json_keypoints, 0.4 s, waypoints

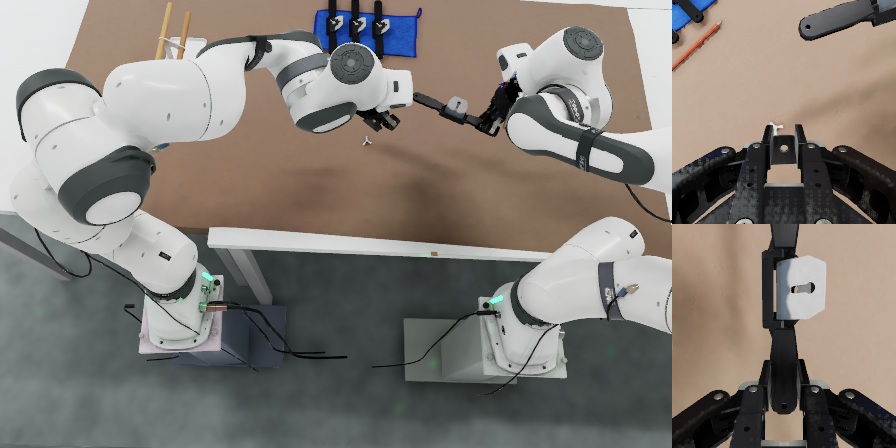R 366 -277 150, 18 20 -96, 93 -37 10, 24. L 358 -34 164, 36 -19 -91, -64 -76 -9, 23. Camera -299 25 1114, 37 2 -93, 7 -100 1
{"right": {"points": [344.1, -300.6, 265.5, 345.4, -269.0, 147.7, 385.9, -285.0, 151.9]}, "left": {"points": [314.8, -11.0, 274.1, 343.9, -50.0, 162.4, 371.5, -17.5, 166.4]}}

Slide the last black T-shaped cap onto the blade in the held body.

{"right": {"points": [344.0, -300.7, 265.6, 356.1, -273.5, 148.9, 374.6, -280.9, 150.8]}, "left": {"points": [307.7, -142.6, 287.6, 379.0, -181.8, 198.8, 386.8, -163.4, 199.2]}}
